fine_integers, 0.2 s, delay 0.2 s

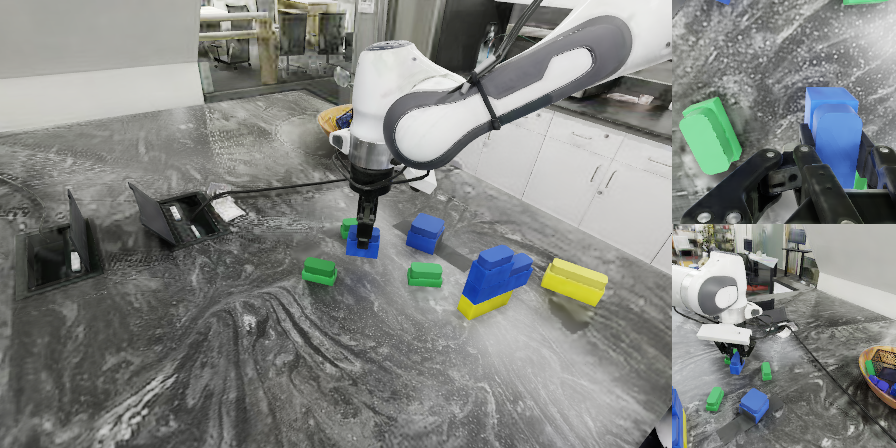R 627 60 68, 2 -1 -100, -43 90 -1, 31. Camera 375 574 499, 43 -70 -57, -84 -55 4
62659,5992,6833,-6827,30520,-174,3126

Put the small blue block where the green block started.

69061,7274,7263,-8905,30184,57,0
